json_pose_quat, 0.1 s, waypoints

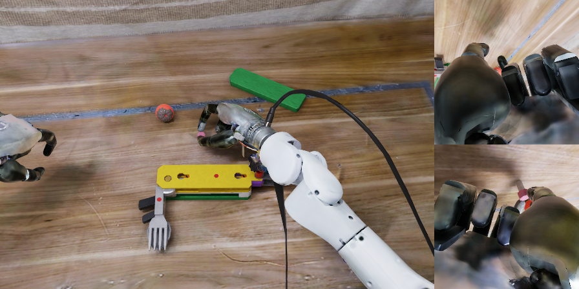R 649 -15 34, 21 68 -70, -96 30 0, 13, tips -6 -148 241, -7 -167 241, 5 -144 145, 30 -140 147, 46 -147 132. L 554 286 137, 20 -8 -98, 92 -32 22, 22, tips -45 148 232, -43 180 231, -22 150 141, 1 149 140, 15 160 128. Camera 29 42 881, 57 -9 -82, -15 -99 0
{"right": {"position": [0.649, -0.015, 0.034], "rotation": [0.310, -0.548, 0.743, 0.228], "gripper": 0.013, "thumb": [-0.006, -0.148, 0.241], "index": [-0.007, -0.167, 0.241], "middle": [0.005, -0.144, 0.145], "ring": [0.030, -0.140, 0.147], "little": [0.046, -0.147, 0.132]}, "left": {"position": [0.554, 0.286, 0.137], "rotation": [0.090, 0.809, 0.577, 0.061], "gripper": 0.022, "thumb": [-0.045, 0.148, 0.232], "index": [-0.043, 0.180, 0.231], "middle": [-0.022, 0.150, 0.141], "ring": [0.001, 0.149, 0.140], "little": [0.015, 0.160, 0.128]}}

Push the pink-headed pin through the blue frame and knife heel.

{"right": {"position": [0.649, -0.017, 0.053], "rotation": [0.308, -0.546, 0.746, 0.226], "gripper": 0.000}, "left": {"position": [0.555, 0.286, 0.138], "rotation": [0.088, 0.811, 0.575, 0.057], "gripper": 0.024, "thumb": [-0.045, 0.149, 0.232], "index": [-0.043, 0.179, 0.230]}}
